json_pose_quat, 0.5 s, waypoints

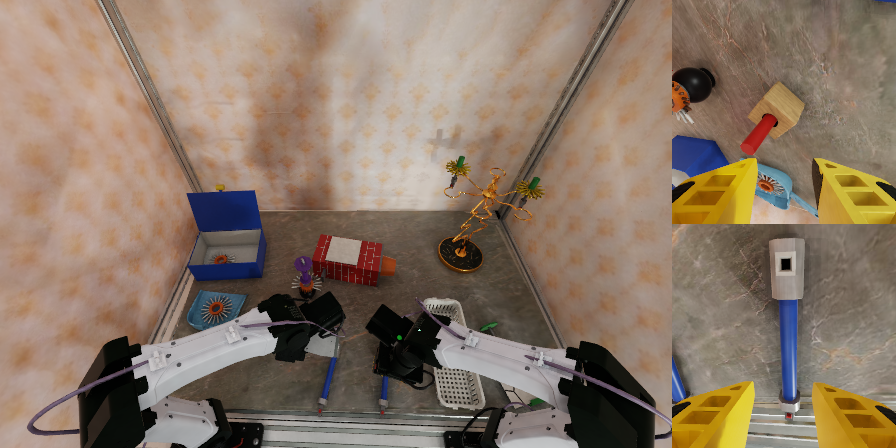R 142 -89 66, 3 16 -99, -20 -97 -16, 38. L 195 141 129, 36 15 -92, -93 11 -34, 35. Camera -86 24 823, 69 3 -72, 4 -100 -1
{"right": {"position": [0.142, -0.089, 0.066], "rotation": [0.081, -0.991, 0.103, -0.007], "gripper": 0.038}, "left": {"position": [0.195, 0.141, 0.129], "rotation": [0.185, -0.662, 0.723, -0.069], "gripper": 0.035}}

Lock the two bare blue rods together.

{"left": {"position": [0.150, 0.111, 0.121], "rotation": [0.076, -0.848, 0.478, -0.217], "gripper": 0.036}}
